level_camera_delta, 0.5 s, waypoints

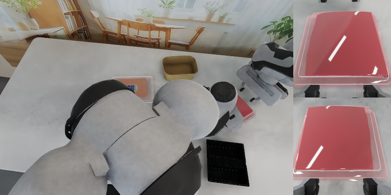R 461 723 430, -32 93 -20, -51 1 86, 54. L 318 725 340, 32 93 20, 50 1 -87, 53. Camera 768, 1 87 49, 100 -1 0

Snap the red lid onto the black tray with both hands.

R501497499500500501501 L500499500500500500501
